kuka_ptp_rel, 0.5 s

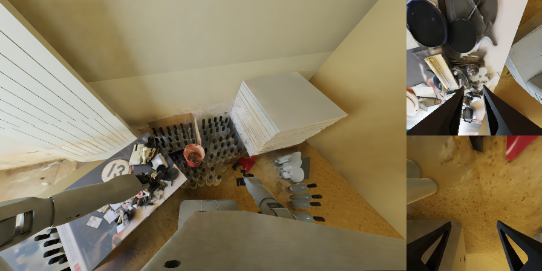R joints -5 -8 3 29 -2 -34 8, 323 -319 -153, 0 1 -100, 0 -100 -1, 89. L joints 32 69 -94 -97 61 38 -8, 269 397 108, 0 1 -100, -64 -76 -1, 35. Torso joints -382. Base. Camera 162 62 1003, 51 -1 -86, -1 -100 1

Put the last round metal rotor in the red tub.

L: PTP_REL {A1 -3.56, A2 -1.36, A3 2.99, A4 2.87, A5 -2.06, A6 -0.72, A7 1.25}
L: GRIP(35.5)
